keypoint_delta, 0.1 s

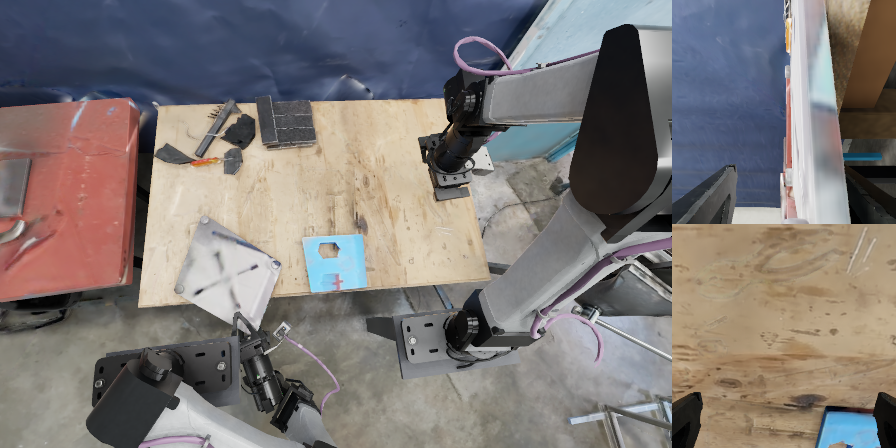R 247 588 281, 3 100 0, 17 -1 -98, 90. L -173 733 -8, -40 -1 92, -1 100 0, 50. Camera 750, 6 96 29, 100 -6 0

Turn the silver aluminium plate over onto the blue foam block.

R500500500500500500500500500 L494504513507490503504518504
